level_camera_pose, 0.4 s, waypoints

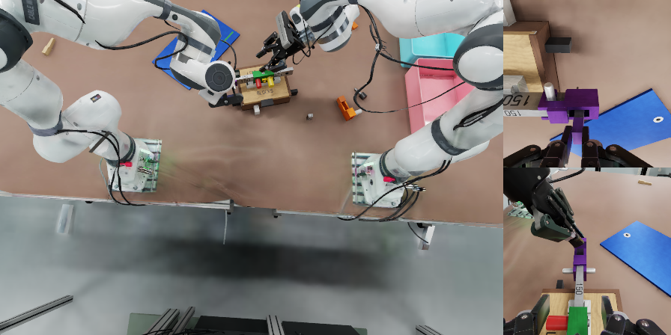R 37 833 591, -77 62 -15, -19 0 98, 57. L -110 865 552, -7 85 53, -98 4 -19, 12. Camera 1035, 0 98 22, 100 0 0
R509708398423562485481500598057 L473716388493585553402504481012

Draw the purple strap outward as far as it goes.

R509708398423562485481500598056 L471721388492584554402503480000
